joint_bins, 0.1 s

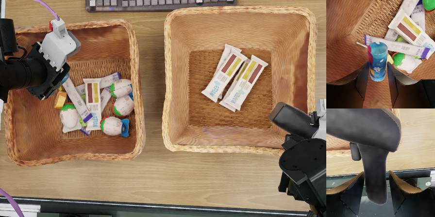R joints 35 72 81 -79 15 37, 205 -192 236, 40 -3 -92, -7 -100 0, 40. L joints 5 105 87 -59 14 51, 374 331 115, 22 -22 -95, -72 -70 0, 29. Camera 286 -11 855, 3 11 -99, 2 -99 -11

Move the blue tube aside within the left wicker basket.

128 128 128 128 128 128 0 128 128 127 129 128 128 77
